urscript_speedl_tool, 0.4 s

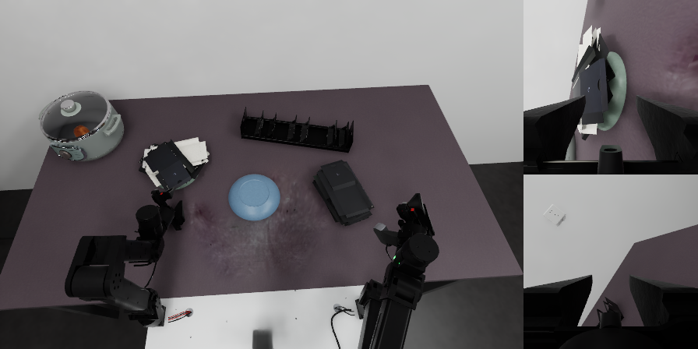R 419 713 335, 44 6 90, 56 76 -32, 44. L -302 916 457, 15 39 91, 28 87 -42, 59. Camera 986, 0 86 51, 100 1 0

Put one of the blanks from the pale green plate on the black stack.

speedl(in_tool([0.000, 0.000, 0.000, 0.00, 0.00, 0.00]), a=5) # right
rq_move(149) # right
speedl(in_tool([-0.034, -0.002, 0.002, 0.01, -0.03, -0.05]), a=5) # left
rq_move(110) # left
